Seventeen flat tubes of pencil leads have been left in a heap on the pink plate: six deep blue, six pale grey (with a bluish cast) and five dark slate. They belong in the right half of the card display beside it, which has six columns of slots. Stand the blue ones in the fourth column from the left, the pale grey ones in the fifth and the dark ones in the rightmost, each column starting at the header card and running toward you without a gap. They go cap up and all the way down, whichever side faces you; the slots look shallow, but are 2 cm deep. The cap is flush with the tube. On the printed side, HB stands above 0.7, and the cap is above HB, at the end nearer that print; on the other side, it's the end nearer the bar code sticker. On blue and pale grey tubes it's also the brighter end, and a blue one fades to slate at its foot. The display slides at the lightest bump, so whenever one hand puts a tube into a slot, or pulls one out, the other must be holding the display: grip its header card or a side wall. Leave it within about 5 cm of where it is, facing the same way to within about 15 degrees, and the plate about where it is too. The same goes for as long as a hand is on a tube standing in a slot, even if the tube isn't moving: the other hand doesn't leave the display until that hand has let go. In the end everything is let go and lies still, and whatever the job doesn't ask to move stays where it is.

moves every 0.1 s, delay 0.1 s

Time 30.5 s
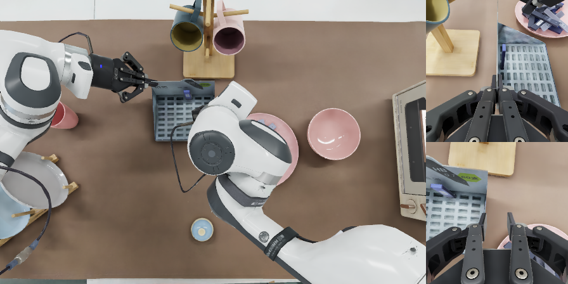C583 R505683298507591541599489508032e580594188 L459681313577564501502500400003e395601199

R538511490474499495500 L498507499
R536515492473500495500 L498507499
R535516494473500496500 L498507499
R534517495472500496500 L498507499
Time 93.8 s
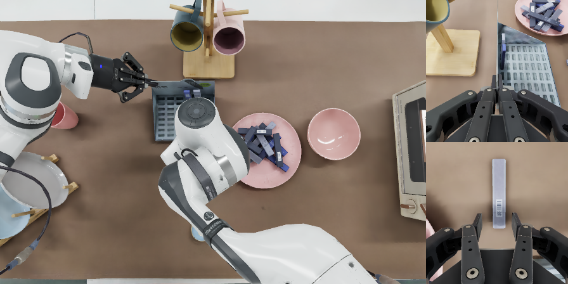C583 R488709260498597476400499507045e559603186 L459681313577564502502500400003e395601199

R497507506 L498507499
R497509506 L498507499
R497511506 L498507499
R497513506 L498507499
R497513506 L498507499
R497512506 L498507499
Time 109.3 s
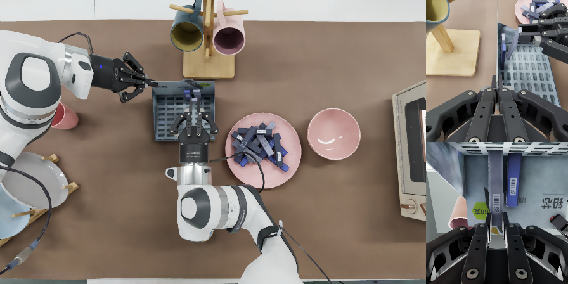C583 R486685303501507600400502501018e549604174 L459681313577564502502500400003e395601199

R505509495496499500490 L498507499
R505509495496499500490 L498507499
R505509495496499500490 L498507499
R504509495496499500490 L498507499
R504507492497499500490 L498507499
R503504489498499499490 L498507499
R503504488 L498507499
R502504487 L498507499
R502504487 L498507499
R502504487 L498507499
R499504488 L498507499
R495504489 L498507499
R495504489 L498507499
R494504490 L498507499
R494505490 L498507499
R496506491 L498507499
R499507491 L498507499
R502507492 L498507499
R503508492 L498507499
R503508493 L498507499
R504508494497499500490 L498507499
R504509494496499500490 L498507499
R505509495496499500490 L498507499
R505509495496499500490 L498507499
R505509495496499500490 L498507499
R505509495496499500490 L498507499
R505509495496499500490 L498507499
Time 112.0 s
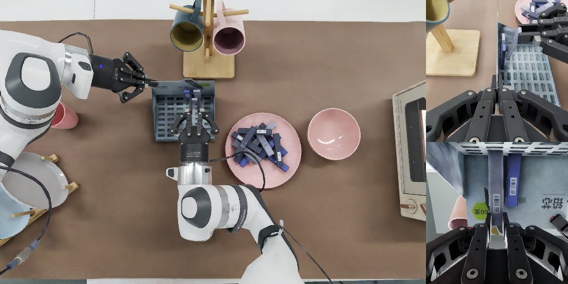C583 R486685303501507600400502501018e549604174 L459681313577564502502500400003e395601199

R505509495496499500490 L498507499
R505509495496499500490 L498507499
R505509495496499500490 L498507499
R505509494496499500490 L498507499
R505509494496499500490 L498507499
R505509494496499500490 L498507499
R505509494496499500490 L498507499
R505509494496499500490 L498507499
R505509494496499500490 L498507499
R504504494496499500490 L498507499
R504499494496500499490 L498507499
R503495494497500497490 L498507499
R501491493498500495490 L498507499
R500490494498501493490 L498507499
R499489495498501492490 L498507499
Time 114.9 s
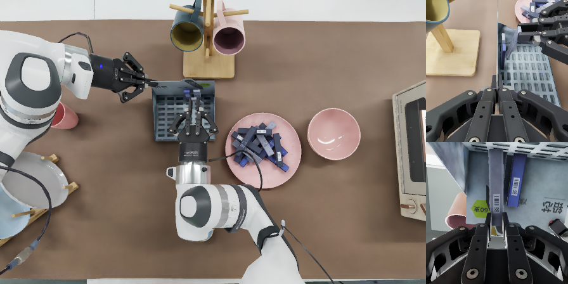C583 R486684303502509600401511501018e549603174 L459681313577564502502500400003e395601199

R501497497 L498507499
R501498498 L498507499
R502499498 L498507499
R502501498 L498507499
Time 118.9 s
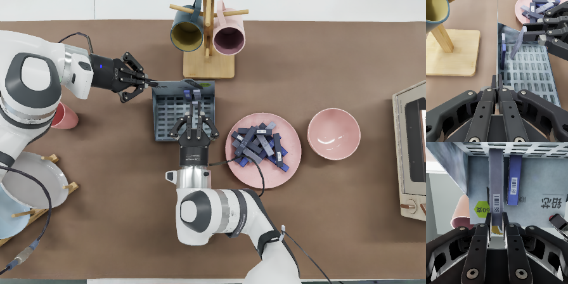C583 R486685301502509600400503502018e549602172 L459681313577564502502500400003e395601199

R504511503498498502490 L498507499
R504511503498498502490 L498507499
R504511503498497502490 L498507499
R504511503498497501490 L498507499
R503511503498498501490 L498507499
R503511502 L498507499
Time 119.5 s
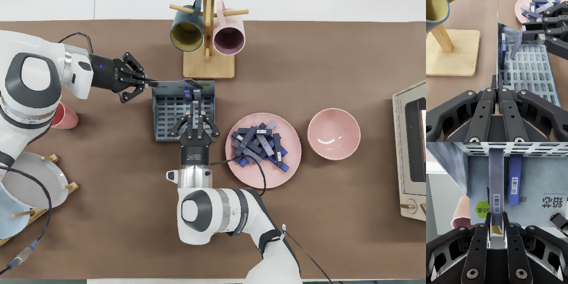C583 R487684301502509600400502502018e550602173 L459681313577564502502500400003e395601199

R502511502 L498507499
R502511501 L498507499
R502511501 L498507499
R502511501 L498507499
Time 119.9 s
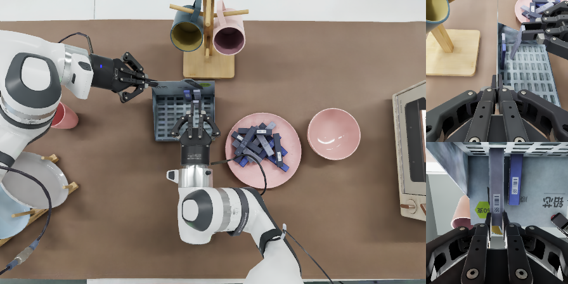C583 R487684301502509600400502501018e550602173 L459681313577564502502500400003e395601199

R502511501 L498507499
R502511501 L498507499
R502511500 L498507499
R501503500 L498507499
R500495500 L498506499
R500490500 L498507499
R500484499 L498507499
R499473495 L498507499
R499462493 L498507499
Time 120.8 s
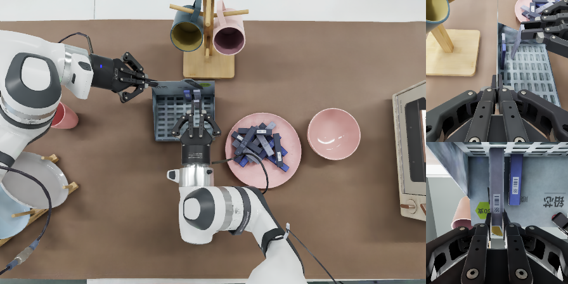C583 R487684302501511599400500501018e551601173 L459681313577564502502500400003e395601199

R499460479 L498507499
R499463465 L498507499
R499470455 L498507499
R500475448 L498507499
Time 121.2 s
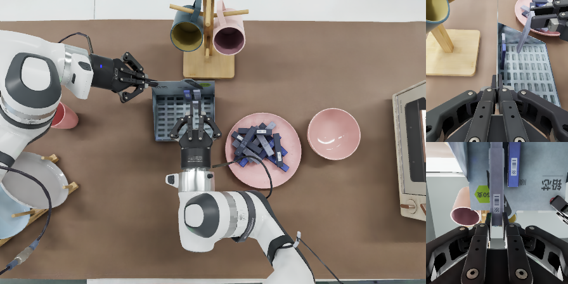C583 R487677297499511599400500499018e555596170 L459681313577564502502500400003e395601199

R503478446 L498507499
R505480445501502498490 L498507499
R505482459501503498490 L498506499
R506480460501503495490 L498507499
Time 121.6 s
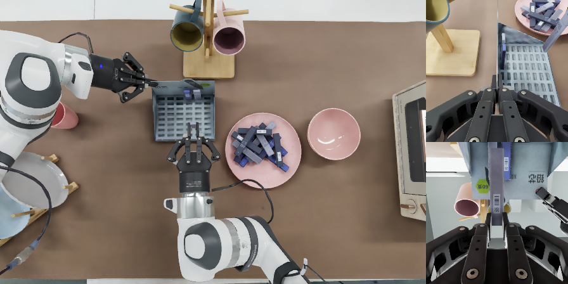C583 R486674283497512599400500497018e561591163 L459681313577564502502500400003e395601199

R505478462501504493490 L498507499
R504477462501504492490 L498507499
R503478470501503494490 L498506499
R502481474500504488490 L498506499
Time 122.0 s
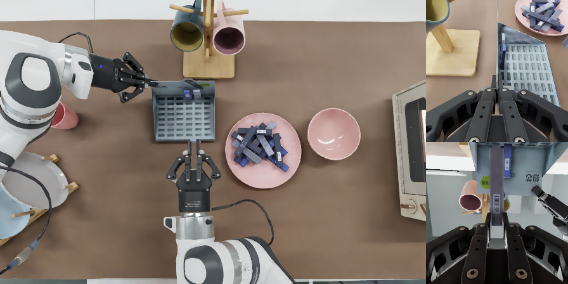C583 R486671273499513599400505498018e564587159 L459681313577564502502500400003e395601199

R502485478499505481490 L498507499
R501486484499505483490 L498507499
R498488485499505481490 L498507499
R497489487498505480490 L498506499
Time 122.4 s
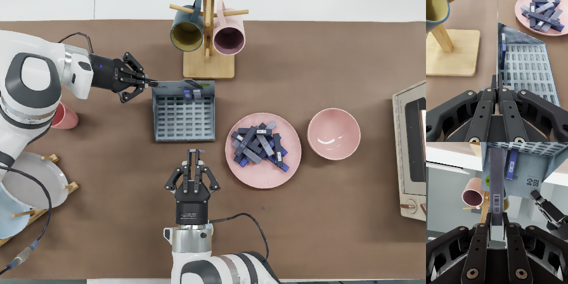C583 R486670267502515599402519500018e566586157 L459681313577564502502500400003e395601199

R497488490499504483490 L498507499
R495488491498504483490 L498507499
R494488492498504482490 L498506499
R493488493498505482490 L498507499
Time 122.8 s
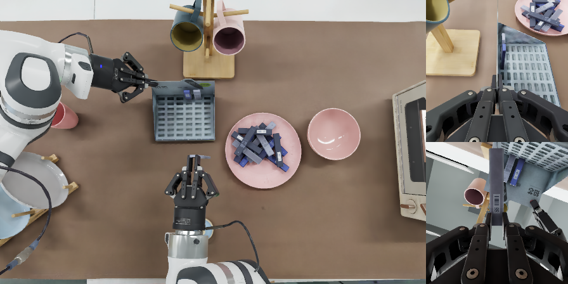C583 R486671264507517598407536500018e566586156 L459681313577564502502500400003e395601199

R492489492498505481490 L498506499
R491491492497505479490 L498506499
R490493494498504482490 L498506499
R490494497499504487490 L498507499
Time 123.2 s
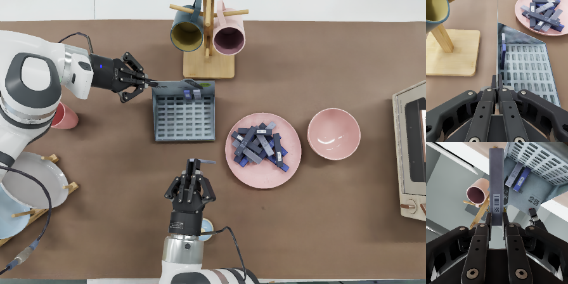C583 R486670261512519597415553500018e566586155 L459681313577564502502500400003e395601199

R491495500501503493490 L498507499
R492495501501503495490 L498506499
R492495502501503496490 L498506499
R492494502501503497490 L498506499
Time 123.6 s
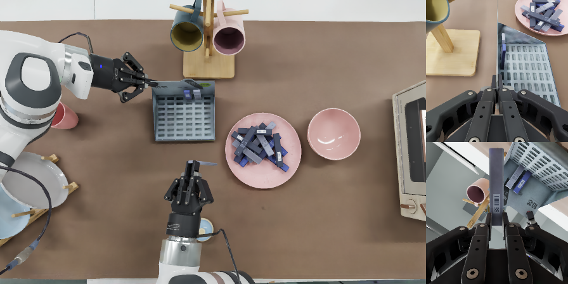C583 R486670260513519597419558500018e565586155 L459681313577564502502500400003e395601199

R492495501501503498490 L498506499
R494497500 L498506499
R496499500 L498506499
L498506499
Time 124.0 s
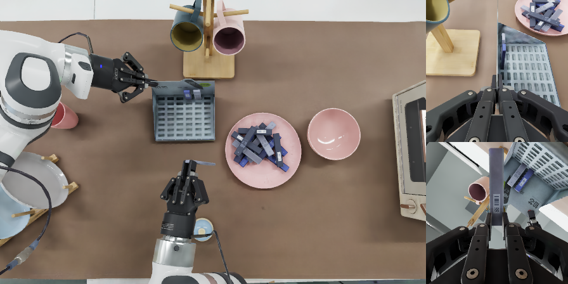C583 R484669260516518597420560502018e563587155 L459681313577564502502500400003e395601199

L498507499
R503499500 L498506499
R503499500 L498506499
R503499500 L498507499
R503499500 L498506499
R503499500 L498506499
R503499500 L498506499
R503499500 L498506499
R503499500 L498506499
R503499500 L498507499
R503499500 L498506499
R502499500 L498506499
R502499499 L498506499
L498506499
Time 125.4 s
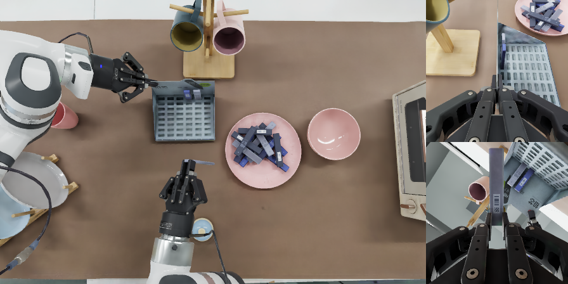C583 R484669261517518597420560503018e562588155 L459681313577564502502500400003e395601199

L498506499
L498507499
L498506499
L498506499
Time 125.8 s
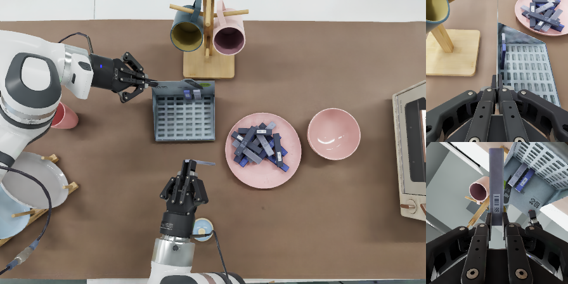C583 R484669261517518597420560503018e562588155 L459681313577564502502500400003e395601199

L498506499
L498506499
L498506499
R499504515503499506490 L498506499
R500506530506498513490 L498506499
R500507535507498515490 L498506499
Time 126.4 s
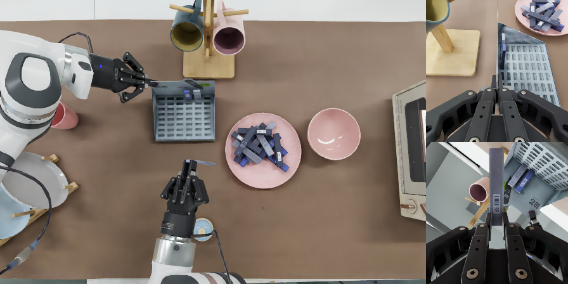C583 R485669261517518597419558503018e563588156 L459681313577564502502500400003e395601199

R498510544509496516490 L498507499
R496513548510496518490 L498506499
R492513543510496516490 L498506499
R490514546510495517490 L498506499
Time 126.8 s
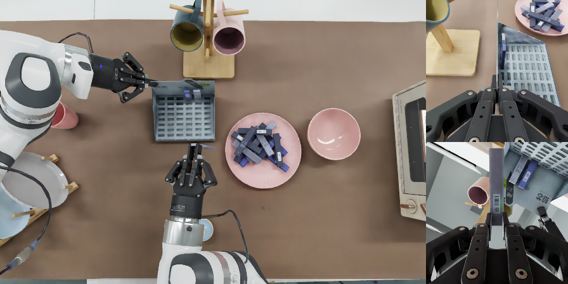C583 R488670272513516598410544505018e562588159 L459681313577564502502500400003e395601199

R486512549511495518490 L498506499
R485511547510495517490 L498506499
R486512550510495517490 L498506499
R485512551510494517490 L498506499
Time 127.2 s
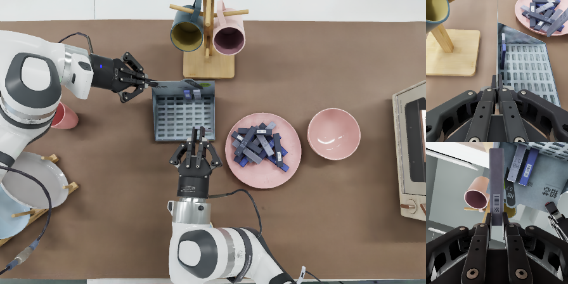C583 R489673283508511599404527505018e559591163 L459681313577564502502500400003e395601199

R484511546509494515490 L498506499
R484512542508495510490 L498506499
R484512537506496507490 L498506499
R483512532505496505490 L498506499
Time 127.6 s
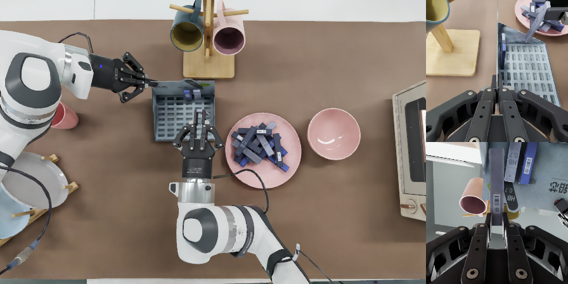C583 R490675294505506600401514505018e555596168 L459681313577564502502500400003e395601199

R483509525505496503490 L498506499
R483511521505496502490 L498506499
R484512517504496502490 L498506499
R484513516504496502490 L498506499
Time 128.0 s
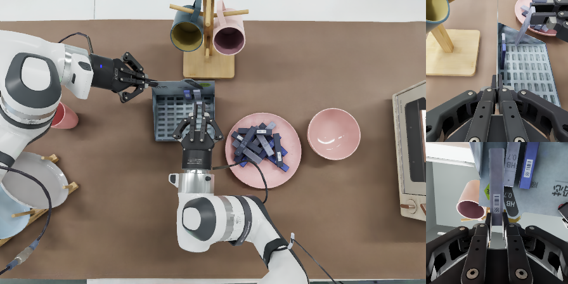C583 R490677299505505600401512505018e553599171 L459681313577564502502500400003e395601199

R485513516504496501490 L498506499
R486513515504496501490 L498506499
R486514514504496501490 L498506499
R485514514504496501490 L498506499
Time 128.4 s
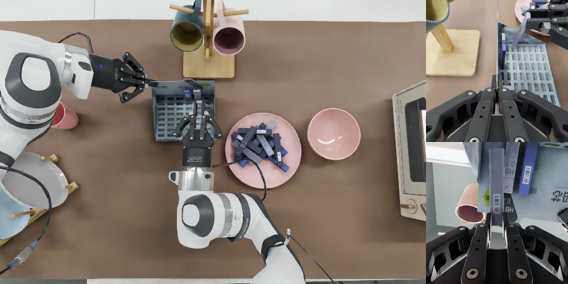C583 R490680300505505600401512505018e551600172 L459681313577564502502500400003e395601199

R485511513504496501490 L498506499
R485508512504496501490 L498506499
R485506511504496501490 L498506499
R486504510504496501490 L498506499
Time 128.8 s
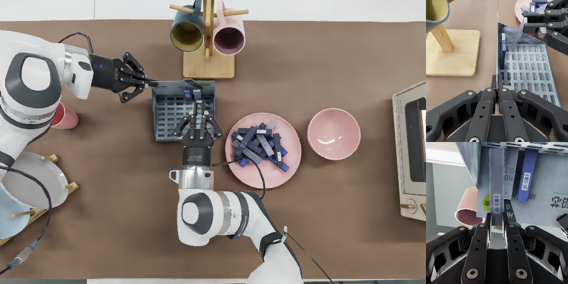C583 R489682301505505600401511504018e550602173 L459681313577564502502500400003e395601199

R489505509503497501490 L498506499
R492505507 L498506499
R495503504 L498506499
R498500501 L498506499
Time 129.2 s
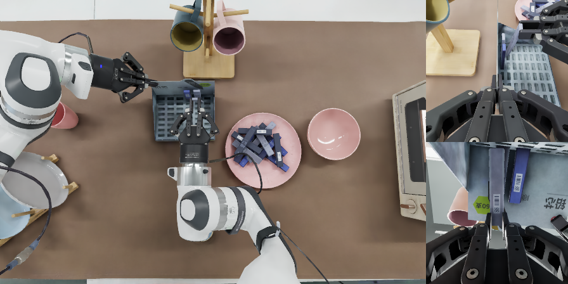C583 R486683303502502600401510502018e548604174 L459681313577564502502500400003e395601199

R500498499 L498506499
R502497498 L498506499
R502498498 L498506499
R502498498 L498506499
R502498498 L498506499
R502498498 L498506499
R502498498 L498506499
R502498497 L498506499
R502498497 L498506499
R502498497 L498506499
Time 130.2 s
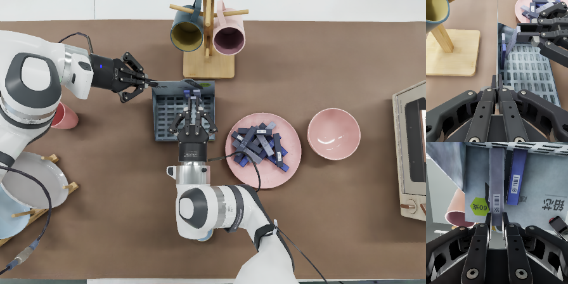C583 R485684304502502600401510502018e547605174 L459681313577564502502500400003e395601199

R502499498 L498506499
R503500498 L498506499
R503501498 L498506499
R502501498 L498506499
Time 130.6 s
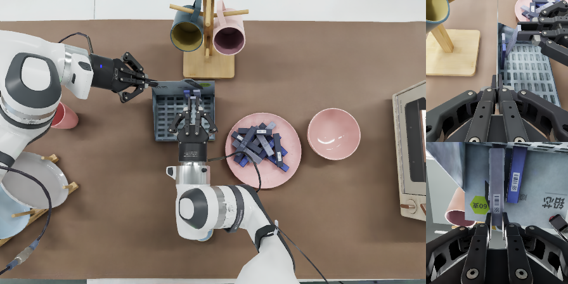C583 R486683304502502600401510502018e548605174 L459681313577564502502500400003e395601199

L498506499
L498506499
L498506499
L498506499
